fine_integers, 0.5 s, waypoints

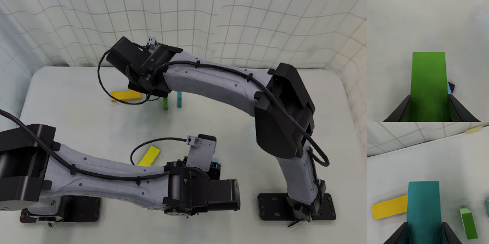R 329 84 125, 54 11 -83, -14 -97 -22, 30. L 103 -61 91, 63 -27 -72, -25 -96 14, 30. Camera -91 4 738, 43 -2 -90, -1 -100 2
32928,8352,12487,-28380,2890,-8179,2975,10288,-6070,9132,27112,-2626,10400,3004

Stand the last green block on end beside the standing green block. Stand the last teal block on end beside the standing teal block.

31837,34,14487,-26358,9202,-2270,0,16129,2074,11793,26921,4590,5092,0
